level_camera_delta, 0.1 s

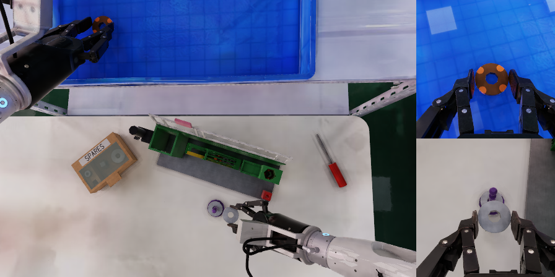R -19 780 -127, -66 74 9, 13 0 99, 40. L -275 514 286, 21 64 74, 96 0 -28, 43. Camera 870, -11 99 11, 99 11 0

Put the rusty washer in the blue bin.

R500500500500500500489 L501507504500500500489
